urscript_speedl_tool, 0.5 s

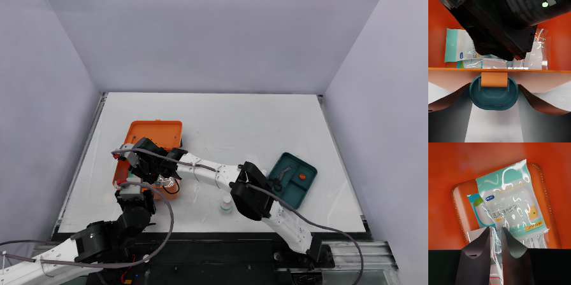R -252 768 359, -71 69 16, 26 4 96, 9. L -228 733 278, -1 33 94, 100 -2 2, 49. Camera 839, 1 83 56, 100 -2 0

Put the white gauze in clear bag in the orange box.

speedl(in_tool([-0.016, 0.021, 0.018, -0.01, 0.01, 0.00]), a=5) # right
rq_move(255) # right
speedl(in_tool([0.000, 0.000, 0.000, 0.00, 0.00, 0.00]), a=5) # left
rq_move(240) # left
